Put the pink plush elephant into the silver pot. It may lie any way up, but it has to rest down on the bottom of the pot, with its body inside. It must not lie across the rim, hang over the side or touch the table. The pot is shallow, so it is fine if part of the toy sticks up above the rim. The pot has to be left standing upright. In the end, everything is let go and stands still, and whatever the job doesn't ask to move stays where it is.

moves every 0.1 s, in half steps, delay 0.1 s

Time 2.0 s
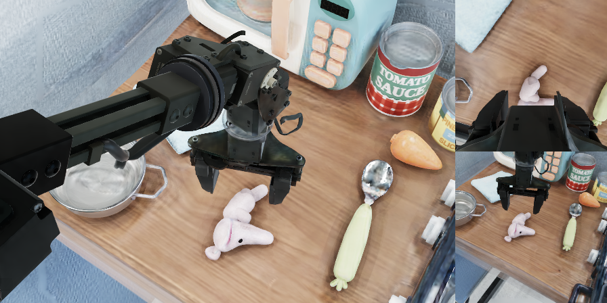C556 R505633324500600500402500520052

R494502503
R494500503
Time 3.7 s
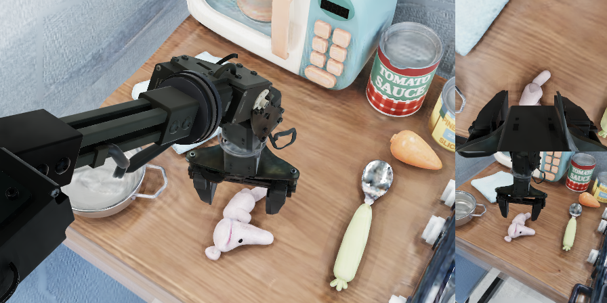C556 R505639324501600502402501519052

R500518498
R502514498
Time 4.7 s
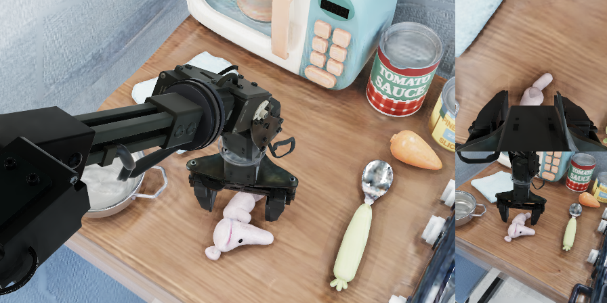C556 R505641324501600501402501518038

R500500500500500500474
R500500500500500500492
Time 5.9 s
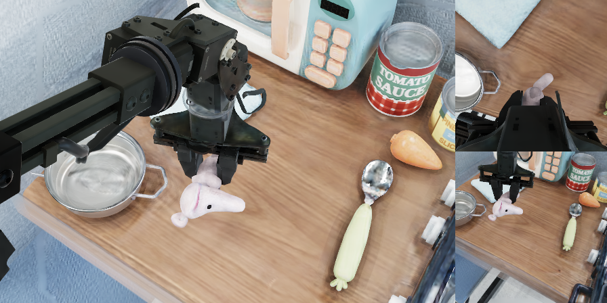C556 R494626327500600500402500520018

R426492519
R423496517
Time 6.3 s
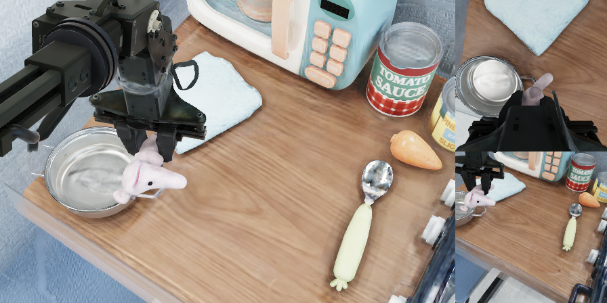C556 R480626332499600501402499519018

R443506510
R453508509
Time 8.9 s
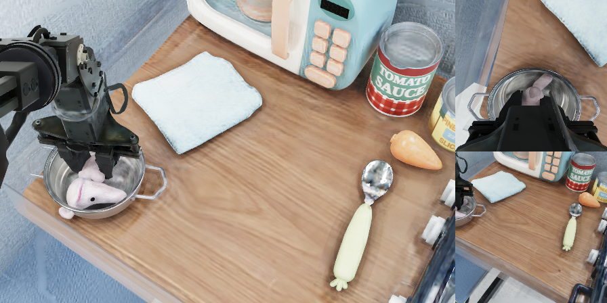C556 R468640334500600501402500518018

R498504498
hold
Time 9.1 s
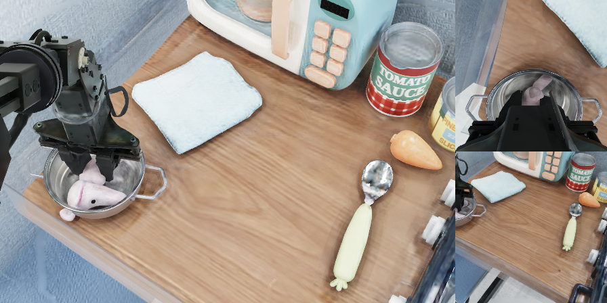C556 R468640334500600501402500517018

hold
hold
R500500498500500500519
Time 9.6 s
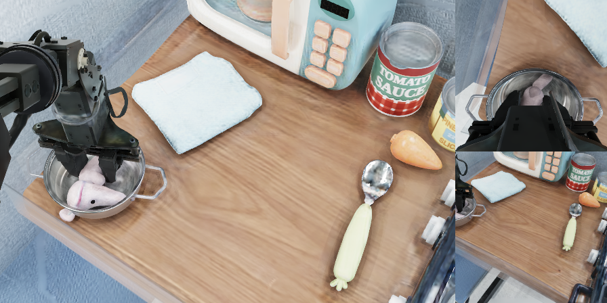C556 R467641334500600501402500517034

hold
hold
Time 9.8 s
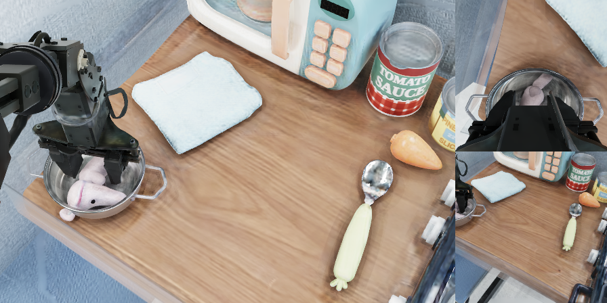C556 R467641334500600501402500517035

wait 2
R499468510
R498436520
R500412518
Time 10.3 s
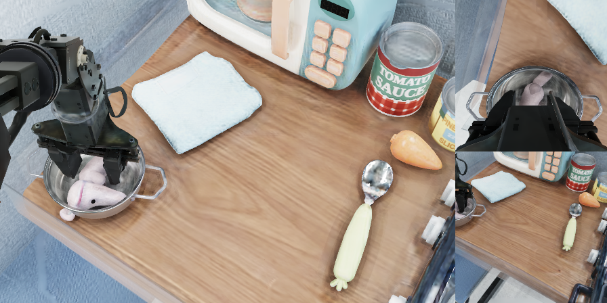C556 R467637334499600497402500517035

R501402510
R501436506506500499500
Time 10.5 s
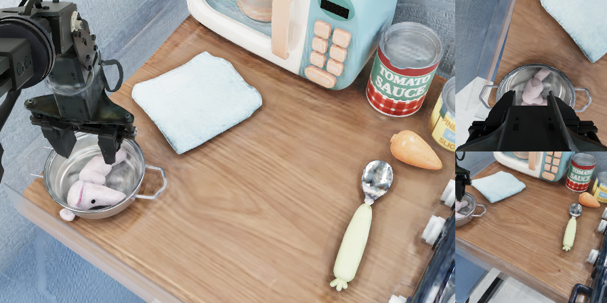C556 R467628335499600496401500517035

R501474506506500499500
R502492500
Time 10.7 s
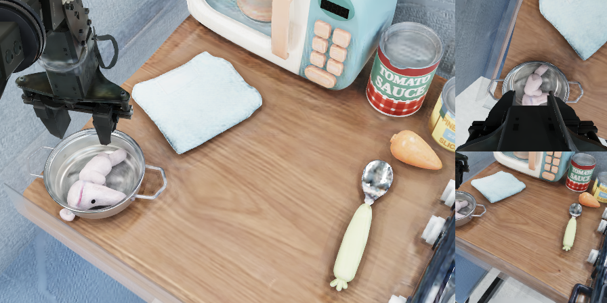C556 R467626336499600499401500517035

R502492500
R500492500
R502494498
R502494500
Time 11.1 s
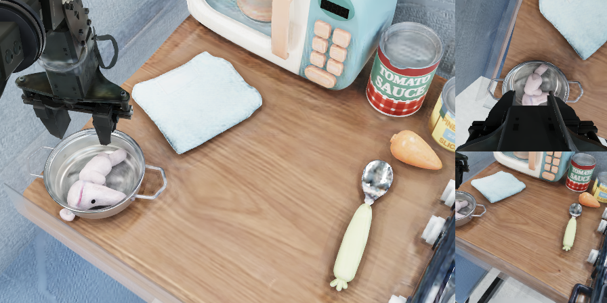C556 R467626335499600499401500517035

R500494500
R500498500
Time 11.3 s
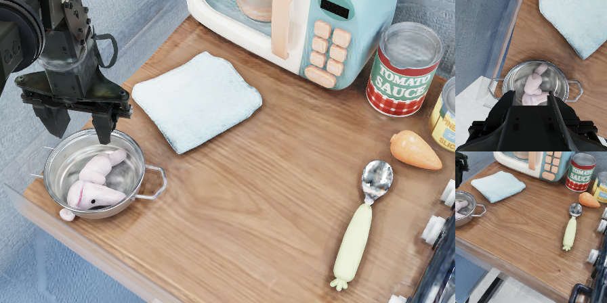C556 R467625335500600499401500517035

hold
hold
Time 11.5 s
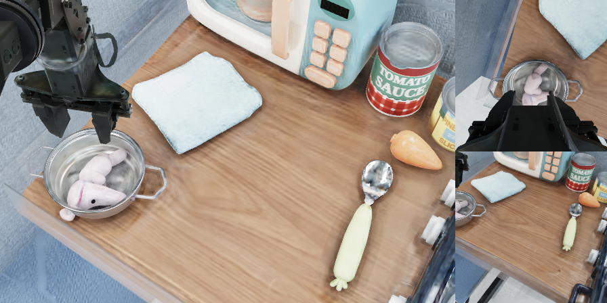C556 R467625335500600499401500517035

hold
hold
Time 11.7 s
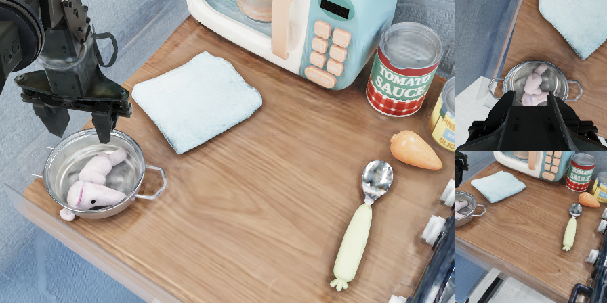C556 R467625335500600499401500517035

hold
hold
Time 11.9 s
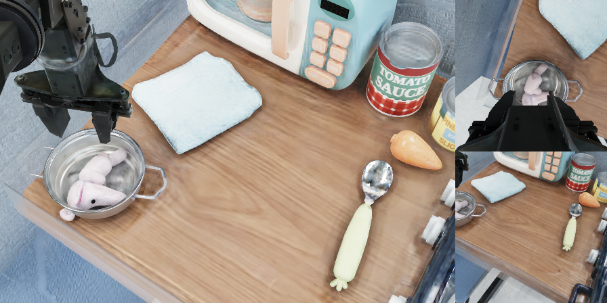C556 R467625335500600499401500517035

hold
hold
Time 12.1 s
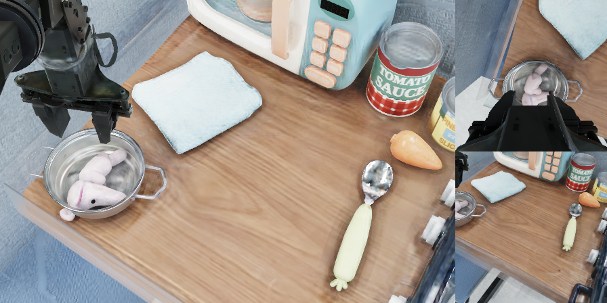C556 R467625335500600499401500517035

hold
hold
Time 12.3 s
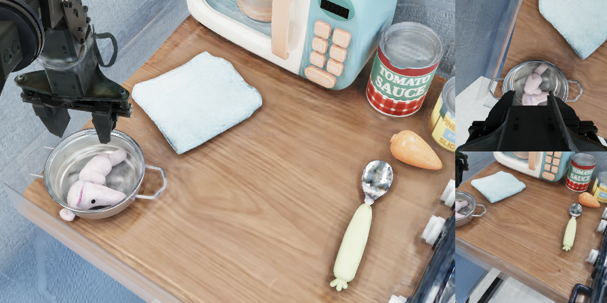C556 R467625335500600499401500517035

hold
hold
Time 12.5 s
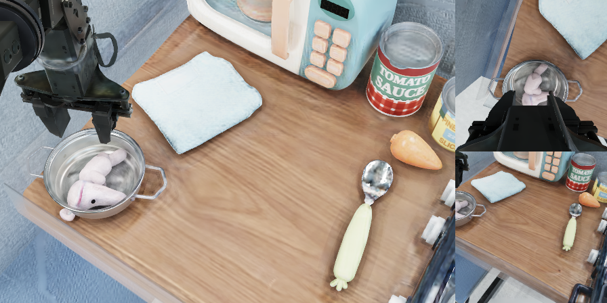C556 R467625335500600499401500517035

done
